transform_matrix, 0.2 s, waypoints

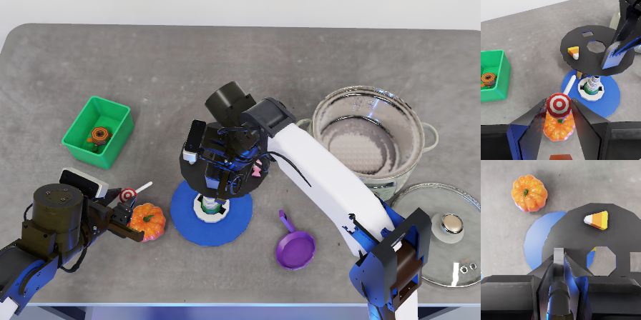R 334 20 171, 7 38 -92, 98 -21 -1, 10. L 273 176 203, 71 -35 -61, -45 -90 0, 29. Camera -39 -15 904, 48 -2 -88, -1 -100 1
right matrix: 0.197 0.978 0.074 0.334 0.899 -0.210 0.384 0.020 0.391 -0.009 -0.920 0.171; gripper: 0.010
left matrix: 0.549 -0.445 0.708 0.273 -0.273 -0.895 -0.351 0.176 0.790 -0.001 -0.613 0.203; gripper: 0.029

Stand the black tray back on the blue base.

right matrix: 0.061 0.998 0.031 0.284 0.904 -0.068 0.421 0.035 0.423 0.002 -0.906 0.177; gripper: 0.000
left matrix: 0.555 -0.451 0.699 0.271 -0.275 -0.892 -0.358 0.175 0.785 0.006 -0.620 0.203; gripper: 0.000
